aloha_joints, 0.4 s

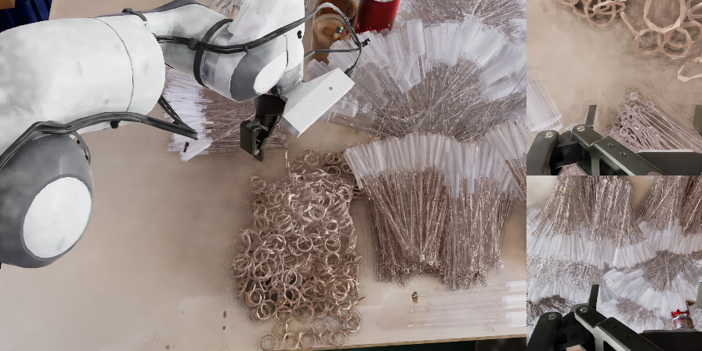R joints -4 -63 -8 -161 -4 125 -9, 344 -445 388, 46 -2 -89, 0 100 -3, 88. L joints -22 58 -15 -70 11 125 -86, 618 -33 13, -5 -4 -100, -73 68 0, 88. Camera -3 4 890, 53 -1 -85, -2 -100 0
[-0.392, 1.010, -0.263, -1.229, 0.197, 2.188, -1.496, 1.00, -0.062, -1.100, -0.131, -2.810, -0.073, 2.189, -0.155, 1.00]

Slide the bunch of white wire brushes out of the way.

[-0.392, 1.009, -0.261, -1.240, 0.198, 2.218, -1.502, 1.00, -0.062, -1.100, -0.131, -2.810, -0.073, 2.189, -0.155, 1.00]
